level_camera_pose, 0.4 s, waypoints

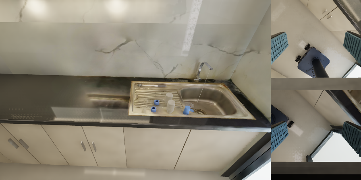R 496 321 244, -3 96 29, 77 -17 61, 84. L -501 325 244, 0 96 28, 75 -18 64, 84. Base. Head 0 37. Camera 724, 0 61 80, 100 0 0
R624580311497596529577483561084 L375581311500596528575482564084 B500500500 E500500

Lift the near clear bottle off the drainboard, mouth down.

B519506500
